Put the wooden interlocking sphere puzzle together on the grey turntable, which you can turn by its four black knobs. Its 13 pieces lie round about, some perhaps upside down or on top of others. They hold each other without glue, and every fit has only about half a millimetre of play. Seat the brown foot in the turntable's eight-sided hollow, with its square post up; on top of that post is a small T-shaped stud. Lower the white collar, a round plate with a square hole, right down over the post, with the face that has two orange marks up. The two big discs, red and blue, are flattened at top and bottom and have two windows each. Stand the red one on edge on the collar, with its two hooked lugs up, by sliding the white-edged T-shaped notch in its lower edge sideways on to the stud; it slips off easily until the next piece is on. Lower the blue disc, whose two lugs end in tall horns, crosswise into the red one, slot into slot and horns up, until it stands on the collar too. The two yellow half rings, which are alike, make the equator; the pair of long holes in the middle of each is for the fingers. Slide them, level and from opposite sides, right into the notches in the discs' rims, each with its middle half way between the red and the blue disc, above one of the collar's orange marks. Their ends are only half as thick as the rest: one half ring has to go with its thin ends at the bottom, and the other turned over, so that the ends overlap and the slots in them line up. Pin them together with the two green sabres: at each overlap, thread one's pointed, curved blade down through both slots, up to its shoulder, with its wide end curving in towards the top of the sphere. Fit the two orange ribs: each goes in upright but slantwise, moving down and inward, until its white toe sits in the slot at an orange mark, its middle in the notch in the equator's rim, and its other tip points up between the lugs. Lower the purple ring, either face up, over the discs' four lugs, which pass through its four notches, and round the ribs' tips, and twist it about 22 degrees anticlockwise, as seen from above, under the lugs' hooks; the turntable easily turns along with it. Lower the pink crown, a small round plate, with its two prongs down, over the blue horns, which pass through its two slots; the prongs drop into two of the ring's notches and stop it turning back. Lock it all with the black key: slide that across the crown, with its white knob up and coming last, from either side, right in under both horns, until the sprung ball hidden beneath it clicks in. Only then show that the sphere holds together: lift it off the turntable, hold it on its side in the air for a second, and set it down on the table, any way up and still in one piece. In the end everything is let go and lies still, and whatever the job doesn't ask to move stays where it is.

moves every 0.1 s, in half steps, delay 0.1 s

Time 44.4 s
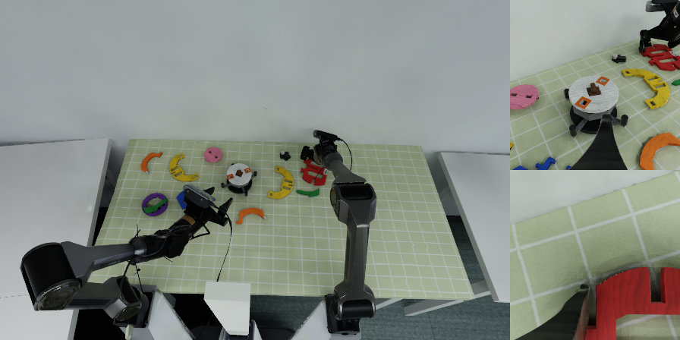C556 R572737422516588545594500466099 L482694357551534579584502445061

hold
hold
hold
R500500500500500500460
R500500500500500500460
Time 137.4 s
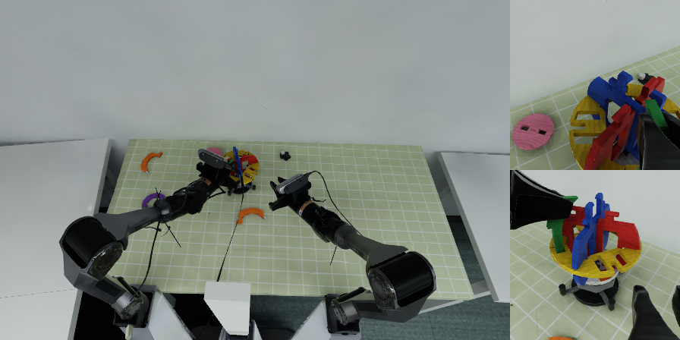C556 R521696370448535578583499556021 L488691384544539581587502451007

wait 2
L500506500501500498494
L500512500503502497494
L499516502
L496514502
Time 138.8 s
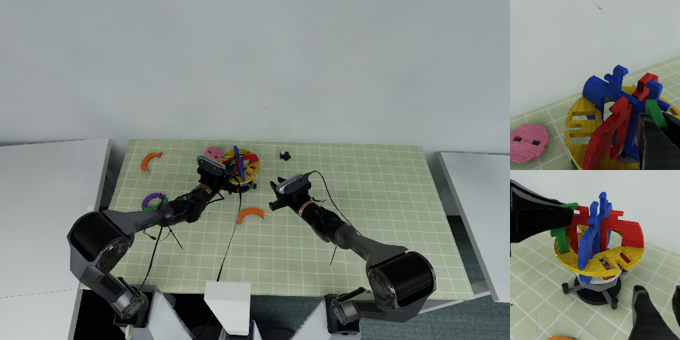C556 R521696370448535578583499556021 L488694384548527584587501450007

L493542496499500502494
L494530498504500498494
L495524496507500495494
L495524496
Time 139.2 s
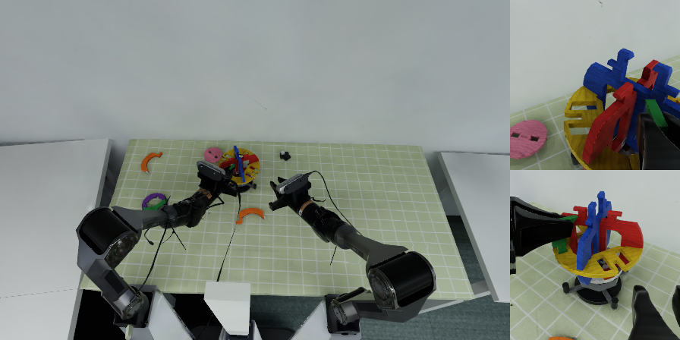C556 R521696370448535578583499556021 L488697384549523584586502450007

L494524498
L494522498495498503494
L494520498493498505494
L493520499493498505494
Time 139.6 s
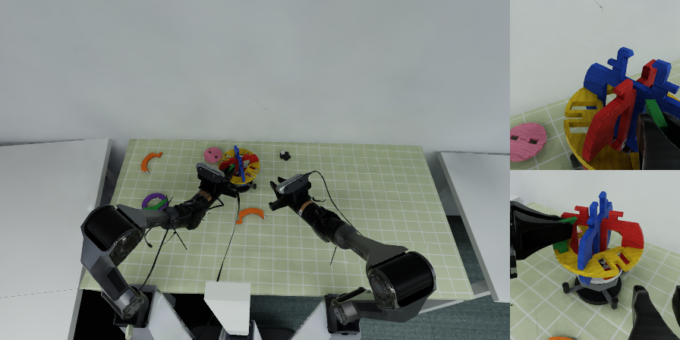C556 R521696370448535578583499556021 L488698384549522585586501450007

L494518498495500503494
L494518498495500503494
L496514499495500503494
L498510499
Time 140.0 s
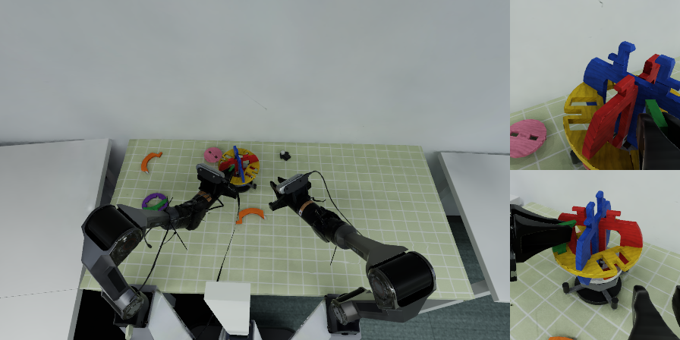C556 R521696370448535578583499556021 L488700383549524584586501450007

L497504500
hold
hold
hold
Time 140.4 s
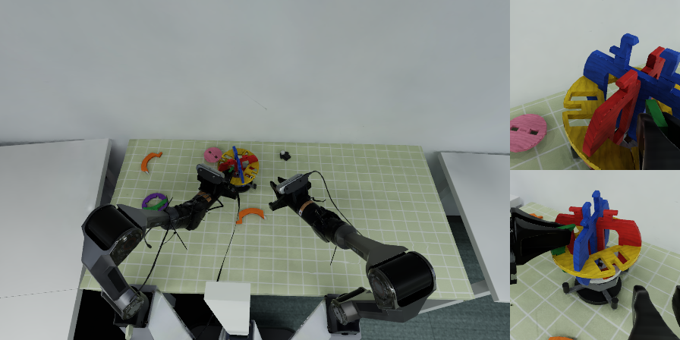C556 R521696370448535578583499556021 L487701383548526584586501450007

L502496501
L502496501
L503494503
L503492505
L502492507
L502490510
L504488511504500498494
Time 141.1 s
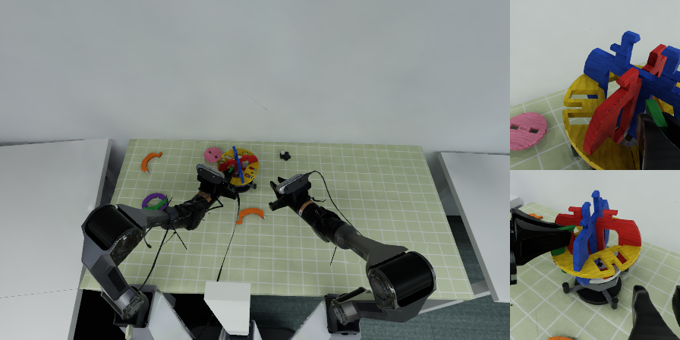C556 R521696370448535578583499556021 L487701383548526584586501450007

L505486512
L505486512
L504486511
L504486508
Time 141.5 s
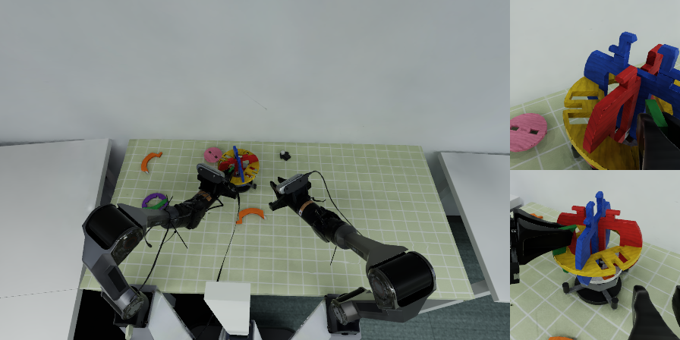C556 R521696370448535578583499556021 L487701384549526584586502449007

L504486508
L504486508
L502488507
L502492504
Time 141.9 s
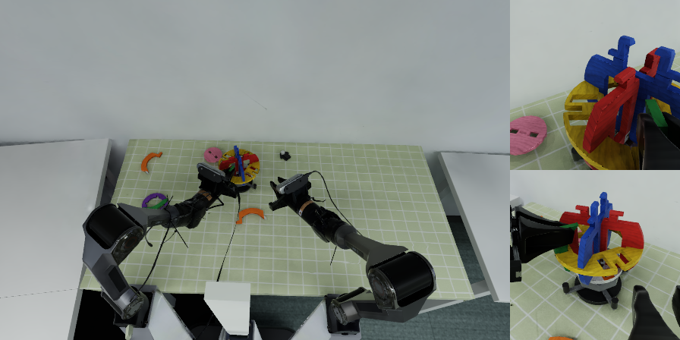C556 R521696370448535578583499556021 L488701384549525584586502449007

L500492503
L500492503
L500492503
L500494503
L500496500
hold
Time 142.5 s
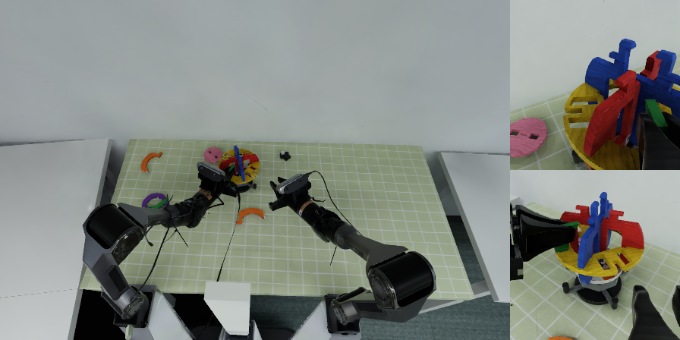C556 R521696370448535578583499556021 L488700385549525584586502450007

hold
L500498500500500500514
L500496500500500500509
hold
L498498499
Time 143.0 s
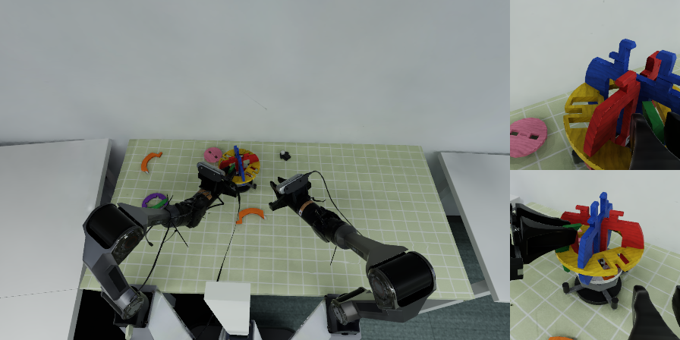C556 R521696370448535578583499556021 L488700385549525584586502450016

hold
hold
hold
hold
hold
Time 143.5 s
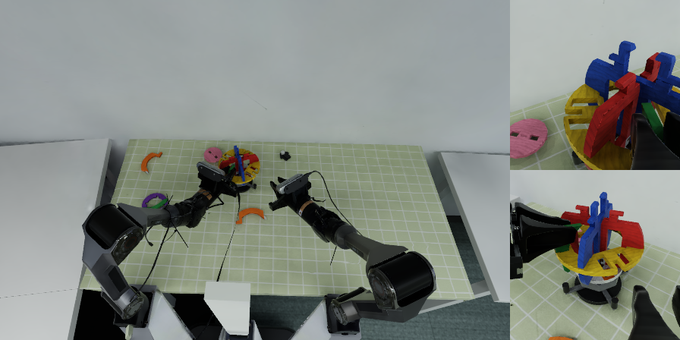C556 R521696370448535578583499556021 L488700385549524584586501450016

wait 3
R493514505500496497500 L496500492
R488530511498494496500 L491498482
R481550520497490495500 L483496468
R474558528495488493500 L476496454
